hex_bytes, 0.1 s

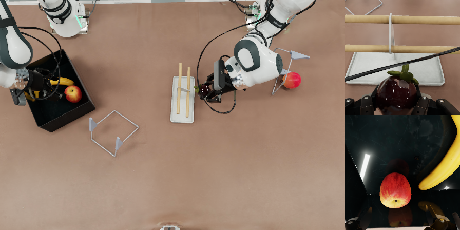R -496 932 468, 41 89 23, -48 0 88, 89. L 121 977 463, -68 73 5, 6 -2 100, 57. Camera 1044, -1 94 34, 100 1 0

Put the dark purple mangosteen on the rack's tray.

7FB7FF7FB8028087FE007800800800800800800CFB
